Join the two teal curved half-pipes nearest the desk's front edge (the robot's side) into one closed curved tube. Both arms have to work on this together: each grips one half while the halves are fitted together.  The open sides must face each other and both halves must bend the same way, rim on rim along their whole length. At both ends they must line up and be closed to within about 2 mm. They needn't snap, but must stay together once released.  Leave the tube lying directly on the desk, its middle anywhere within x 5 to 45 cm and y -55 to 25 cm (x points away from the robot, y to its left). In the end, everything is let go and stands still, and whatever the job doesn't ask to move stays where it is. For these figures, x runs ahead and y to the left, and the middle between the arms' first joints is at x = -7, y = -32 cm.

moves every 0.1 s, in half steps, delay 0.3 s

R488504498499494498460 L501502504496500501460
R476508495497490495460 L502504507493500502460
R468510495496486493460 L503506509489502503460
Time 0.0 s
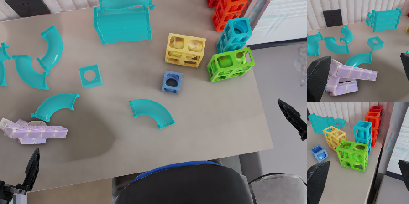C579 R567633287449528581585500553083e565638221 L431634259519528594598496482082e458642199

R465512492497484491473e508482473 L502506509488502505474e484478476
R465512492497484491485e511478470 L502506509488502505486e481474471
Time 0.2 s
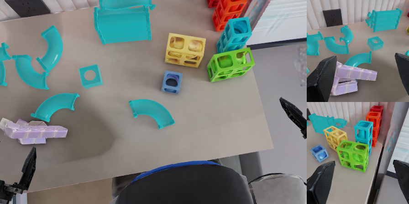C579 R566634287448529581584500554060e565638221 L431634259519528594598495482059e458642199

R466506494500484494495 L506504508491504502500
R467502498501486496500 L505500512493504502500
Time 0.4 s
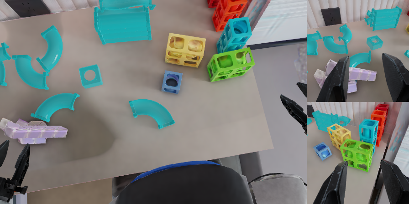C579 R563635287446531578582499557034e565638220 L431635260519531593598496481032e457641198

R468506495498486493500 L503504509491502503500
R465510492496484493500e513482485 L503506509491502503500
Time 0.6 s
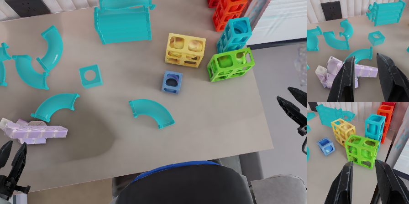C579 R561636286443534575579498561024e565636218 L431636260519535592598496481023e455639196

R467512492497484491500e515478484 L503506509489502503500e484482491
R462508493498482493500 L502506509488500505500e480480490
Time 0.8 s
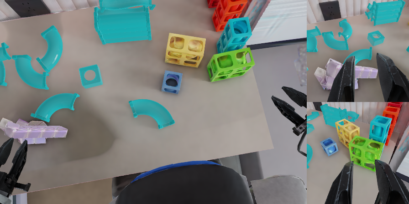C579 R558636286441534573577497564024e566636217 L431636261520537591598496480023e454638195

R468504495500486494500 L504504507491502503500
R469506493498486493500 L504504507491502502500
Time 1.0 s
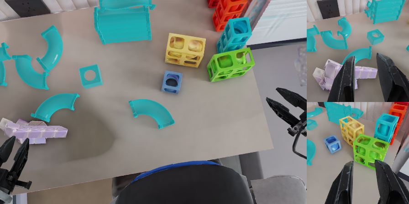C579 R556638285439537570574496567024e566634216 L432636262520540590598497480023e453638195

R471510493498486493500 L502504507491502503500
R469512493497486491500 L502504509489500503500
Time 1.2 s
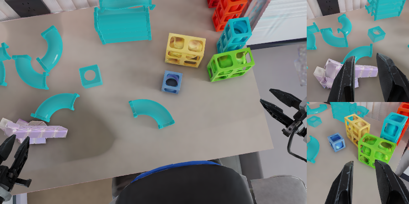C579 R553638284436538567571495570024e567633215 L432637263520543588598497480023e451636195

R467512492497486491500e516484496 L502504509489500503500
R467512492497484491500e520482498 L502504509489500503500
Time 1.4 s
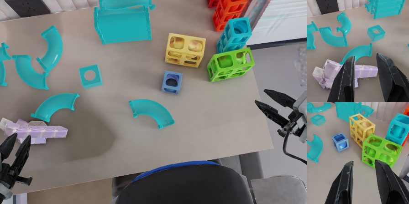C579 R550639284434539564568495573024e568633215 L432637264520546587598497479023e450635195

R471508493497486495500 L502504507491502503500
R469506493497486495500 L500504508493502504500
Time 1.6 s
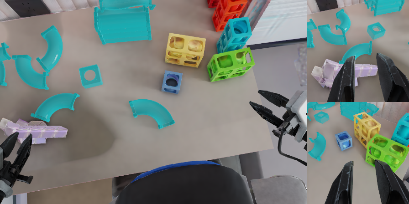C579 R547640284433542561564493576024e569632215 L432638265520550584598497479023e448634195

R469508493498486493500 L500504508491500503500
R467510492496484493500 L499504510491500503500
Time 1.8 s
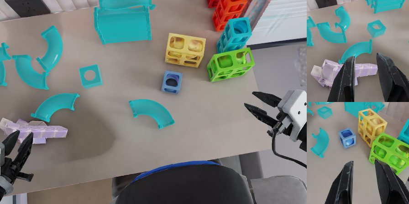C579 R545641283431544558562493578024e570631215 L433639265520552583598497479023e446633196

R467512492496486493500 L499504510490500505500
R467512492496484493500 L499504510491500503500
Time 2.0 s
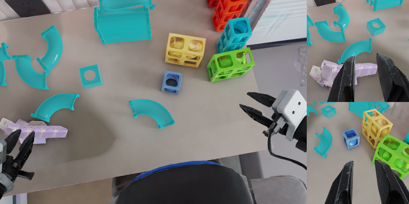C579 R542642282430545555558493581024e571631216 L433639266520554582597497478023e445633196

R473510494498488493500 L500502508491500503500
R473510494498488493500e519486512 L500502508491500503500e480482504
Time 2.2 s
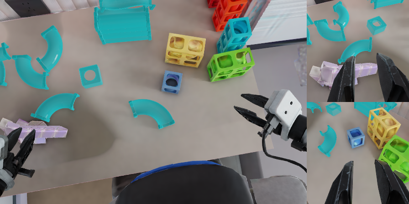C579 R540643282428548551554493584024e572630217 L433640267520557580597497478023e443632197

R471510493498488493500e523484515 L500502508491500503500e479480506
R465510492498484493500 L500504508491502503500
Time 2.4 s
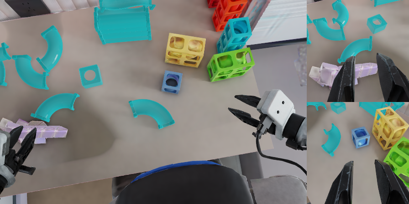C579 R537644281427549547551493586024e573630218 L433640268520559578597497477023e442631198

R463508491497484495500 L498506508489500501500
R465510492495484494500 L497504510491500503500
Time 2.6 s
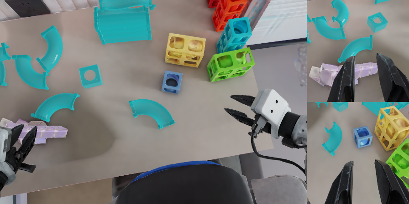C579 R535644281427552545548492587024e574629219 L434640268519562576597498477023e440630199

R473510494496488493500 L496502507493498504500
R473512492496488493500 L496502507491498503500
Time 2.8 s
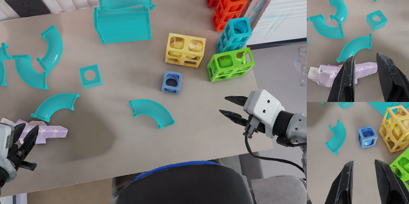C579 R532645280426553541544492590024e576628221 L434641269520564574597498476023e438628200

R473512492496486493500e518488530 L497502510491500503500
R469514493496484493500e518486537 L498502512488500505500
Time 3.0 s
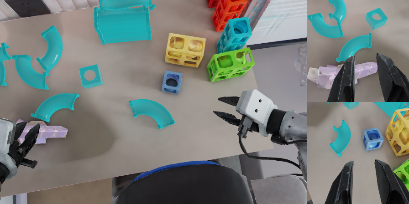C579 R529646280425555537539493592024e577628224 L434642270520567572597497476023e437627201

R467514490496484493500 L497504511489498503500e479474515
R467514492495486494500 L497504510488500505500e479472515
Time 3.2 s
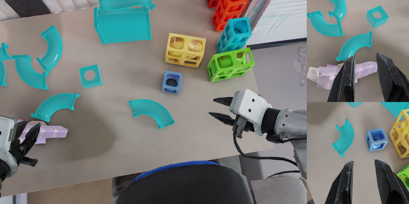C579 R527647279425557533536492593024e578628226 L434642270519569570597498475023e436627203

R469516491494482492500 L499504510489500503500
R470518489494480492500 L498504514489500503500
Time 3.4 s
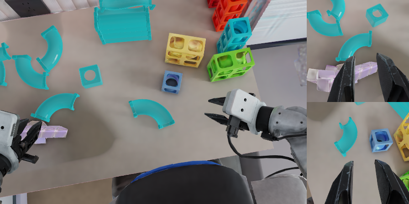C579 R525648279425559529531492595024e580627230 L435642271519571567597498475023e434625205

R474522490494478492500 L497506516486500504500
R478524491494482492500 L496506513486500504500
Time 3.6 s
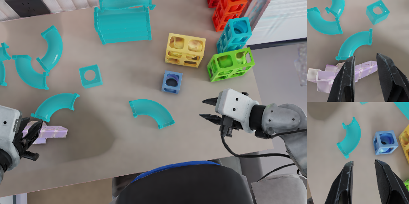C579 R522649279425561525526492596024e580627233 L435643272519574564597498474023e432623206

R481526494496478499500 L498512512484498506500e483470530
R483528495498476506500e503492518 L500516513482498505500e484470533
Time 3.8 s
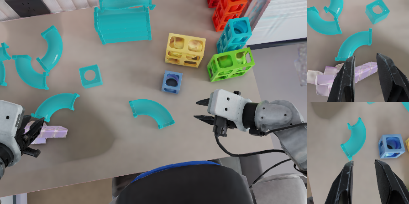C579 R519650278424563519519494598024e580627238 L436644273519577561596498473023e431622209

R482528497501474511500e502494513 L506518516480500504500
R486524498503474511500 L506524514484500504500
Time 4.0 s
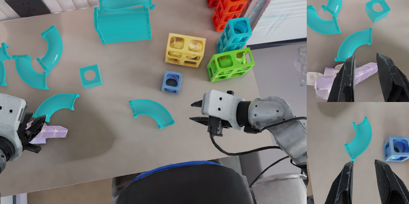C579 R517652277424564513513495599024e580627241 L436645275518580558596498473023e429620212

R490522499500476513500 L505530510484500504500
R496522501501476511500 L505530510486498504500
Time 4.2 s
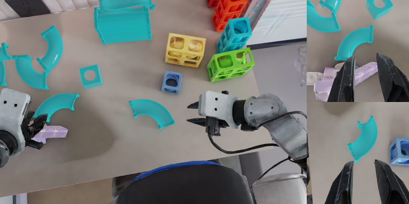C579 R516655276423563507507497600024e580627242 L436646276517583553596498472023e428617215

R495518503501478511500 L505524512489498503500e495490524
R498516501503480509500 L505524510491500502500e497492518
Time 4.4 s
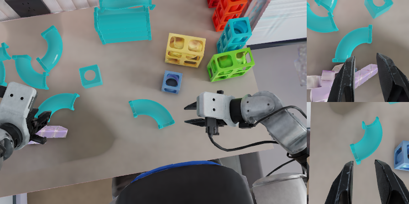C579 R515658276420560501499497600024e580627243 L438648277516586549596498471023e427617218

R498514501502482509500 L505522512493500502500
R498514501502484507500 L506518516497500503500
